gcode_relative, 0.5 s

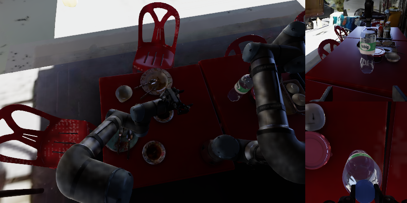R 253 -708 296, 0 0 -100, 19 98 0, 30. L 298 -327 262, 1 -95 -31, -100 -1 0, 88. Camera 12 17 1084, 38 -18 -91, -43 -90 0

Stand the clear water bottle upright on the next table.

T1 G91 G1 X-0.3 Y0.1 Z-1.2 A0.0 B0.0 C0.0 S0.3
T2 G91 G1 X0.1 Y0.0 Z-0.3
